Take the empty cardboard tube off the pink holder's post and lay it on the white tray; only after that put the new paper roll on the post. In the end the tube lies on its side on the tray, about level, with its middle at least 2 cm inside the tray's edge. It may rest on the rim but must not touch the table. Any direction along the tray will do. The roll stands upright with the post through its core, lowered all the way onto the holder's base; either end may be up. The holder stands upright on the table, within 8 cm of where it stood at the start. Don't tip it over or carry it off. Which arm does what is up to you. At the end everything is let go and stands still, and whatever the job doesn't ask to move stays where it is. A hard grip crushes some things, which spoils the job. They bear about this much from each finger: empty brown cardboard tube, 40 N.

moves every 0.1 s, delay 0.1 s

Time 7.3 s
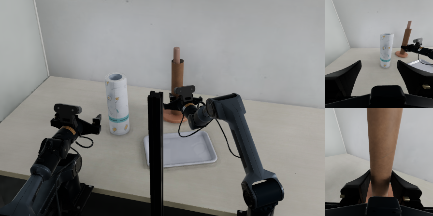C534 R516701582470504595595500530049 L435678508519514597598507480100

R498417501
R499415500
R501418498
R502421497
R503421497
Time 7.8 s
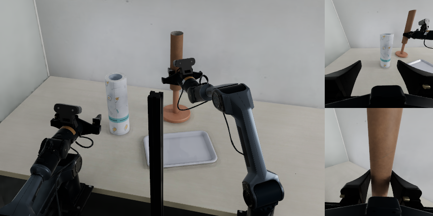C534 R515671583469503595595500531049 L435678508519514597598507480100

R503421497
R504421497
R505421497
R506421497
R506421496
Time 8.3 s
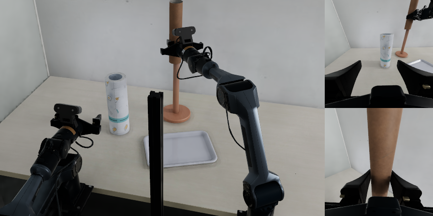C534 R514640583469503595595500531049 L435678508519514597598507480100

R506446496
R505475497
R504500501
R504506503
R504504502
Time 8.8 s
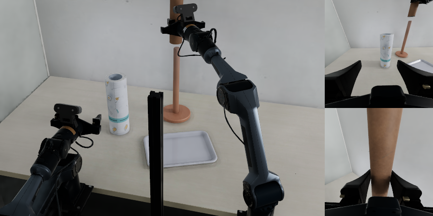C534 R514623582469502595595499531049 L435678508519514597598507480100

R504501502
R504500501
R502500500
hold
hold
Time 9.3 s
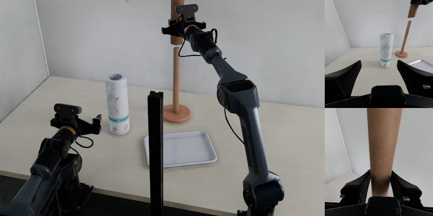C534 R515624583469502595595500531049 L435678508519514597598507480100

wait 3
R500498500
R500497500
R500497500
R502503485497500497500
R504508471494500493500
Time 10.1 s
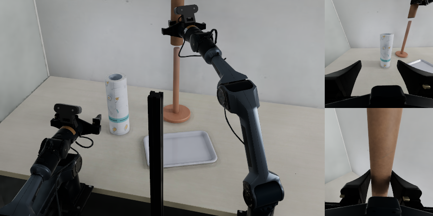C534 R515625582469504595595499531049 L435678508519514597598507480100

R505510463492499490500
R504511461491498488500
R503517461490497486500
R502520467490497487500
R502525468489497486500
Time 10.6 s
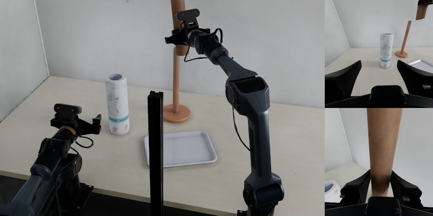C534 R518630569469519593594491533049 L435678508519514597598507480100

R502529468488496485500
R502526471490496486500
R502528471490496485500
R503530470489496485500
R503527473490496486500
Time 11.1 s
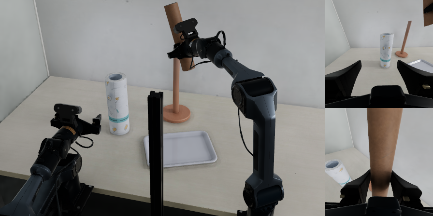C534 R520642556471540587590480540049 L435678508519514597598507480100

R503529473489496486500
R503532472488495485500
R503529474490495487500
R503531474489495486500
R503533473488495486500
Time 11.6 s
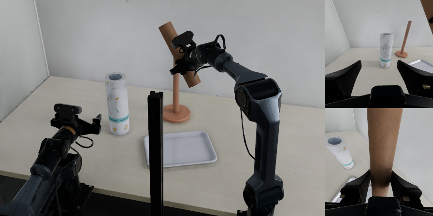C534 R521653547474556579584473548049 L435678508519514597598507480100

R504530475489495487500
R504533475489494487500
R504535475488494486500
R503531477489494487500
R504531478489494488500 L503486505499501500500
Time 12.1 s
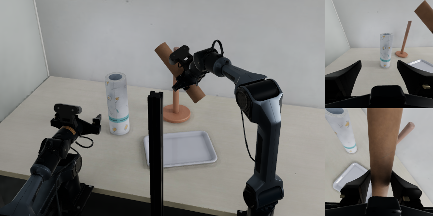C534 R522667537480573566574468559049 L435678508519514597598507480100

R504533479489494488500 L506472510
R504535479488493488500 L508460514500502499500
R504540478486492487500 L514461522500504498500
R504545477485491486500 L519470530498505498500
R503542480486492488500 L519480528498505498500
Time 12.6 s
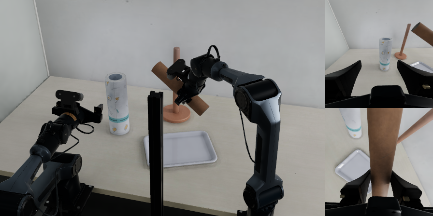C534 R524677530484582555565467568049 L438670513521519596597506477100

R503540481486493489500 L517498525500504498500
R503539482486493489500 L515516522500504498500
R503541481486492489500 L514527521500503498500
R503543482485492489500 L513533519499503498500
R503544482485491489500 L513533518499502498500
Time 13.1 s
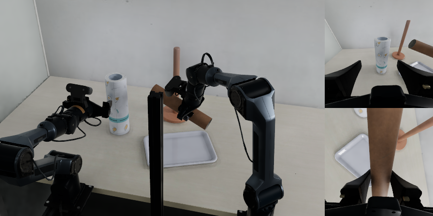C534 R525692524492592539554471579049 L444675523527523594596505472100

R503543483485492490500 L513533518500502497500
R503543484484492490500 L513531520500502498500
R502542485484492491500 L512528522500502498500
R501538487485492492500 L512524521
R500527490489494494500 L510516515
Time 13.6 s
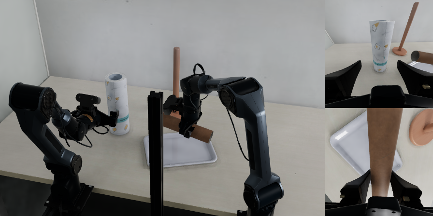C534 R526709519501598519541482589049 L449693532529529591595503469100

R499523492493496496500 L506505509502501498500
R499522494495497497500 L504498504
R499521495496498498500 L503497503
R500520495496498498500 L503497502
R499518495497498498500 L503497502
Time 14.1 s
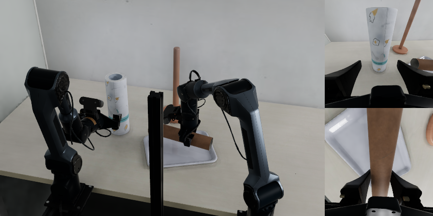C534 R526716518503599514538486591049 L450695533529528591595503469100

R499516495497498499500 L503497502
R500515495497498499500 L502497502
R500515496497498499500 L502498502
R500515496497499498500
R500514496497499498500
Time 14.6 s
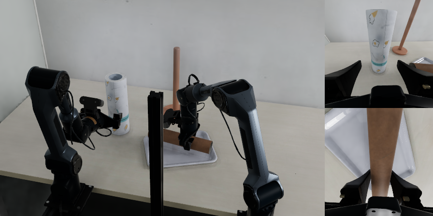C534 R526721517504599512537487592049 L451694534530527591595502468100

R500510496
R499507496
R499505496
R499505497
R499505497
R500504497
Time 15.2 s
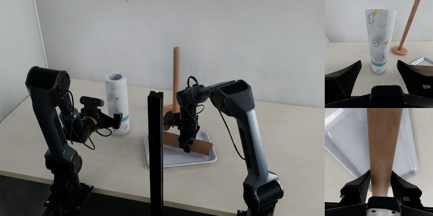C534 R526722517505599511536488592049 L451694534530527591595502468100

R500502498
R500501498
hold
R501501499500500500526 L504504511501500500500
R501501499500500500526 L509508521502501499500
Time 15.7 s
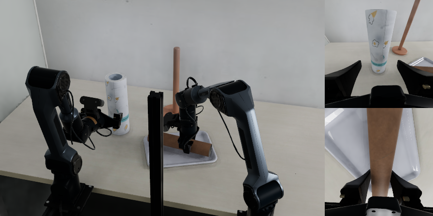C534 R526723516505599510536488593059 L451695535530527591595502468100

R501500500500500500515 L512506530503501499500
L513503533503500499500
L512502534503500499500
L511502534
R501485500506504504500 L509501530503500499500
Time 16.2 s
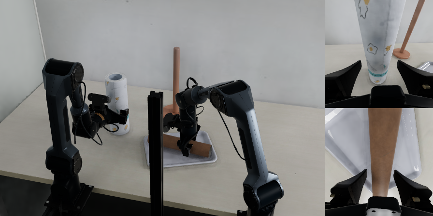C534 R526723516505599510536489593074 L456697547532524592594502467100

R503471500513508508500 L507500526504500499500
R505462500518509511500 L504501518
R507459502521509514500 L502500513
R510461501521508515500 L501499507501500500495
R512463500521508515500 L499500503501500500495
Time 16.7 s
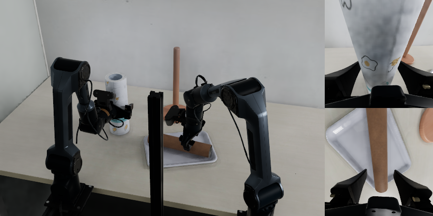C534 R528712514494595530546476585074 L459698556532520593594502467098

R512465499520509516526 L499500501500499500490
R512465499519510517526 L499500500500499500490
R512466498518511517514 L498500500500499500490
R513466497518512518500 L498500500500500500490
R513468497517513518500 L498499500500500500490
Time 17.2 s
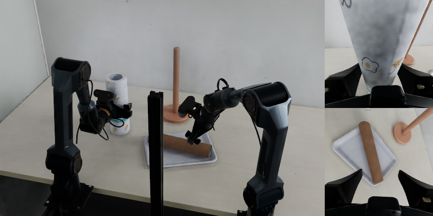C534 R533701512482583552560468573099 L459698556532520593594502467083

R513469497517514518500 L499500500500500500490
R514469497517514518500 L499486500500500500495
R514468497516514518500 L500472500500500500495
R514470497515513517500 L503461502500501500495
R513472498514511515500 L507456504500501500505
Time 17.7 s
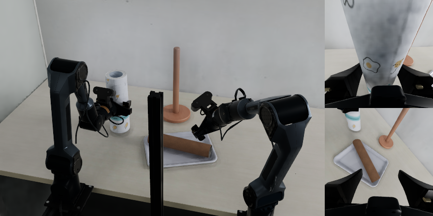C534 R540689509476563574580470552099 L459691556532520593594502467081

R511476498513510513500 L508459504
R511476498513509513500 L511460504500503500500
R512476497513509514500 L514460505500504500500
R512477497512508513500 L515462506500504500500
R512476497513507513500 L518460505500504501500
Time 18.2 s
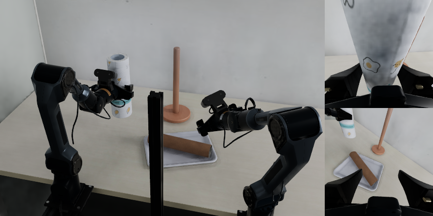C534 R544682508477547585591478537099 L463675560535520592594501465081

R511475497513507512500 L519459505500504501500
R511476496513506512500 L517461505501504500500
R511476496514506512500 L516460505501503500500
R513475496514507513500 L517458505501503500500
R511476496514506512500 L517459504500503500500
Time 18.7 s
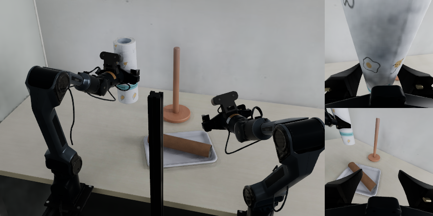C534 R549676506479532592595487527099 L470662562538520590592501461081

R515470494515507513500 L518452506501504500500
R520465492516508515500 L520447507501504500500
R516473494512506511500 L520446506501504500500
R508483497507503507500 L520451505500504501500
R502491498504500502500 L517461504499503501500
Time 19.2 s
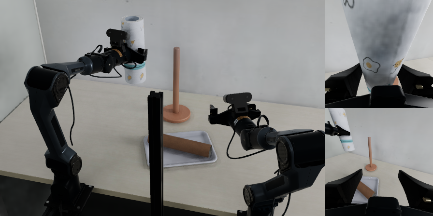C534 R555667503484512598599500516099 L479640567543518588590501456081

R501493499 L517465505499503501500
R500494499 L517465506499503501500
R500494499 L516465505499503501500
R500495499 L518465506500503501500
R500497500 L521465507500504501500
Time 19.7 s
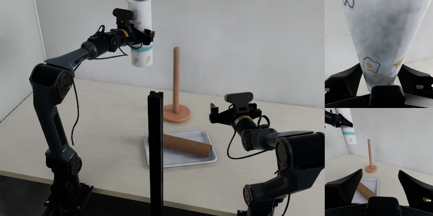C534 R555666503484511598599499516099 L485627570546519587588501453081

L522468507500504501500
L526472508500504501500
L531475510499505501500
L532479511499505501500
L534487512499505501500
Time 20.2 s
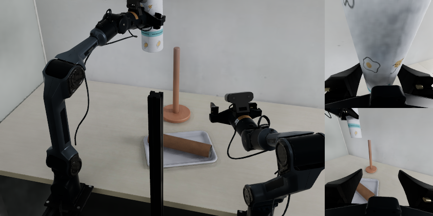C534 R555665503484510598599499516099 L496615575551519584585502448081

L535493512500504500500
L534497511500504500500
L524498507500503500500
L518497506500502501500
L515495505500502500500
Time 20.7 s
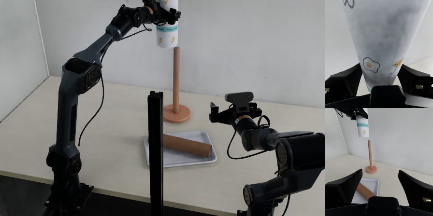C534 R555665503484510598599499516099 L510614581555520581582501443081

L515494504
L513496502501502500500
L511497501
L509497500
L508496500500501501500
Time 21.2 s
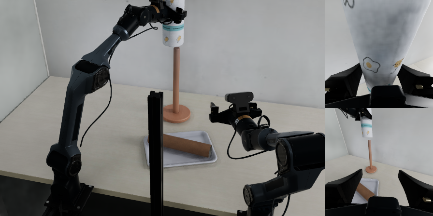C534 R555665503484510598599499516099 L515614584557520580581501442081

L508495500
L507495500500501500500
L505496499
L503496498
L501495497
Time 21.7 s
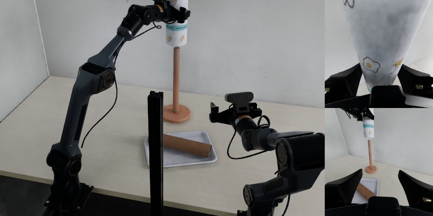C534 R555665503484510598599499516099 L518615585558520579581501441081

L500495497
L500494496
L500494496
L500495497
L500497498
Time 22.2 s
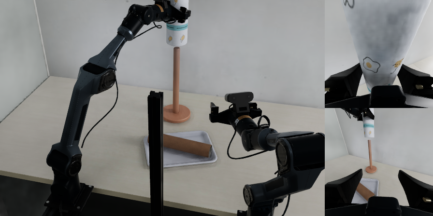C534 R555665503484510598599499516099 L518614585558520579581501441081

L499498499
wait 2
L499502498
L499506496
L500508496
L500506497502501499500
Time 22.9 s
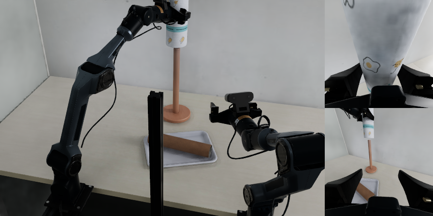C534 R555665503484510598599499516099 L518616584558522579581501441081

L500507498
L500509499
L500513500
L500516501
L500524501
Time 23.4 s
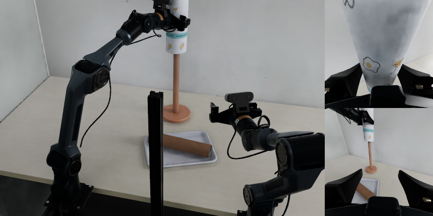C534 R555665503484510598599499516099 L518623583558522579580501440081

L500530501
L500534501
L500535501
L500534501
L500534501503500498500
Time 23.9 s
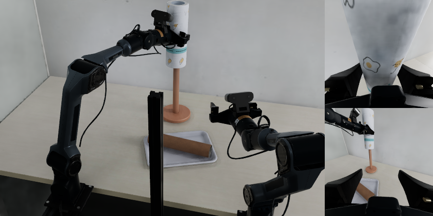C534 R555665503484510598599499516099 L518639583558523578580501440081

L500533501503500498500
L500533501503500498500
L500535501
L501538502
L501542502
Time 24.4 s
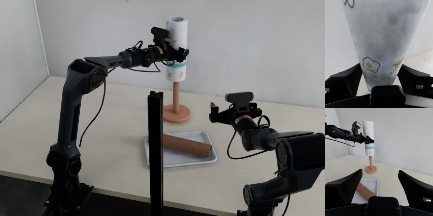C534 R555665503484510598599499516099 L518655582559520578580502440081

L501544502
L501544502
L501543502
L501543502
L501543502
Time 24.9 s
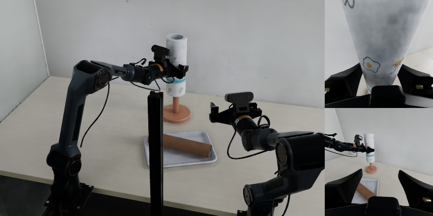C534 R555665503484510598599499516099 L518671583559520578580502440081

L500529501
L500526501
L500524501
L500524501
L499520500
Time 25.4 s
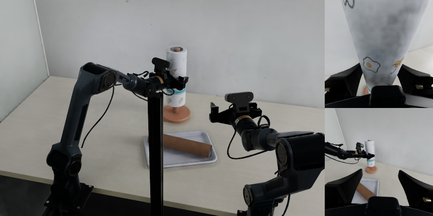C534 R555665503484510598599499516099 L518683583559520578580501440081

L499518500
L499515500
L500514500
L499514500
L499513500
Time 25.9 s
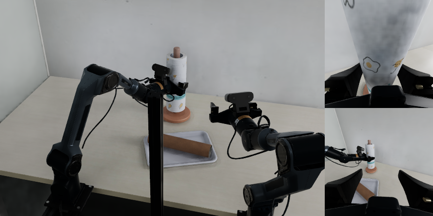C534 R555665503484510598599499516099 L518689583559520578580501440081

L499513500
L499512500
L499512499
L499509499
L499506499
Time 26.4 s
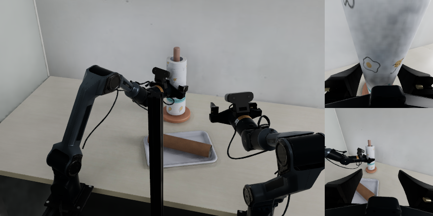C534 R555665503484510598599499516099 L518693583559520578580501440081

L498504500
L498504500
L498504500
L498504500
L499502500
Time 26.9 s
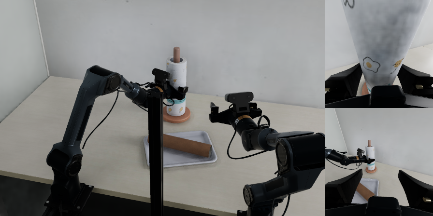C534 R555665503484510598599499516099 L518694583559519578580501440081

hold
hold
hold
hold
L500501500500500500519
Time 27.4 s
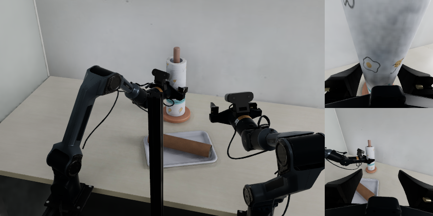C534 R555665503484510598599499516099 L518694583559519579580502440081

L500501500500500500519
L500501500499500501511
L500502500
L500502500
L500502500
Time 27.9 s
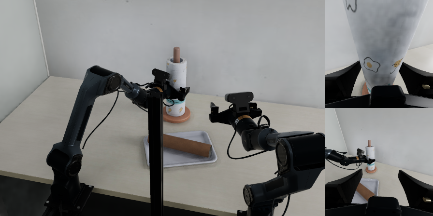C534 R555665503484510598599499516099 L518693583559519579580502440099

hold
L492491490
L485481479
L475469466
L469461458
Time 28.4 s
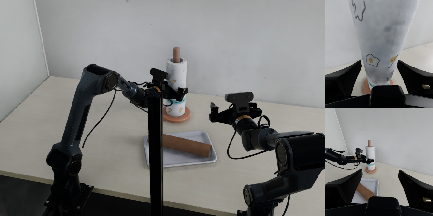C534 R555665503484510598599499516099 L514690577558521578580502440099

L466458455
L465457454
L477473469
L488488485
L496499495
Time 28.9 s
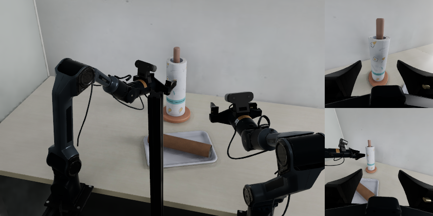C534 R555665503484510598599499516099 L503674563559519579580502440099

L498503498
L498502499
L499501499
hold
hold
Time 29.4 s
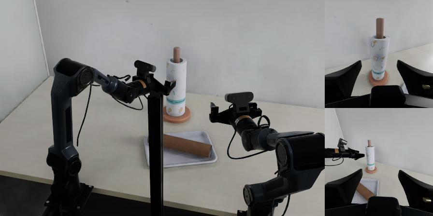C534 R555665503484510598599499516099 L503675562559519579580502440099

hold
hold
hold
hold
hold
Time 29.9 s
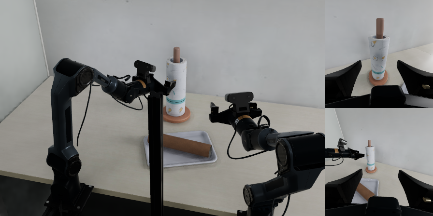C534 R555665503484510598599499516099 L503675562559520579580502440099

hold
hold
hold
hold
hold
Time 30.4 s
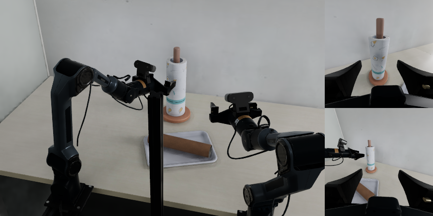C534 R555665503484510598599499516099 L503675562559520579580502440099

done
